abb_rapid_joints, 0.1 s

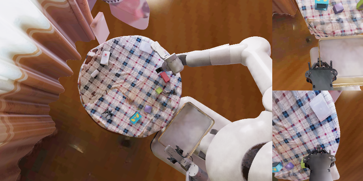R joints 37 38 -72 -71 120 20 -50, 434 -235 45, 21 -1 -98, -39 -92 -7, 0. L joints 26 40 59 -105 -47 6 50, 125 138 22, 47 -4 -88, -8 -100 0, 3. Camera 397 72 1423, 6 -9 -99, -85 -53 -1
T_ROB_R: MoveAbsJ [37.3,37.7,-71.9,-71.2,120.3,20.2,-50.0], vmax, fine, tool0;
T_ROB_R: g_MoveTo 0.0;
T_ROB_L: MoveAbsJ [25.7,39.7,58.7,-104.8,-47.0,6.5,49.5], vmax, fine, tool0;
T_ROB_L: g_MoveTo 3.1;

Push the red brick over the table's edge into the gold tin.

T_ROB_R: MoveAbsJ [36.6,37.5,-71.0,-71.3,119.6,20.5,-50.2], vmax, fine, tool0;
T_ROB_L: MoveAbsJ [24.4,37.8,59.0,-100.2,-46.6,5.4,47.4], vmax, fine, tool0;
T_ROB_L: g_MoveTo 0.0;
